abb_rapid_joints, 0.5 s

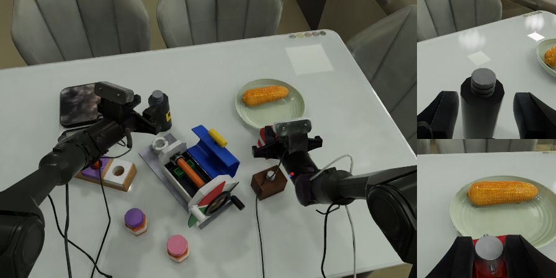R joints 7 112 -45 12 -43 -4, 474 -235 83, 93 3 -36, 3 -100 -1, 23. L joints -16 126 -87 61 -27 -53, 562 65 133, 74 -58 -34, -61 -79 4, 43. Camera 13 7 743, 57 -9 -82, -16 -99 0
T_ROB_R: MoveAbsJ [7.2,112.4,-45.1,12.4,-43.2,-4.1], vmax, fine, tool0;
T_ROB_R: g_MoveTo 23.4;
T_ROB_L: MoveAbsJ [-15.9,125.8,-86.5,60.8,-27.2,-52.8], vmax, fine, tool0;
T_ROB_L: g_MoveTo 42.7;

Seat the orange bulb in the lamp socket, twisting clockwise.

T_ROB_R: MoveAbsJ [7.3,99.8,-49.5,18.9,-27.8,-11.4], vmax, fine, tool0;
T_ROB_R: g_MoveTo 0.0;
T_ROB_L: MoveAbsJ [-30.8,112.1,-82.6,27.9,1.7,-67.2], vmax, fine, tool0;
T_ROB_L: g_MoveTo 43.7;
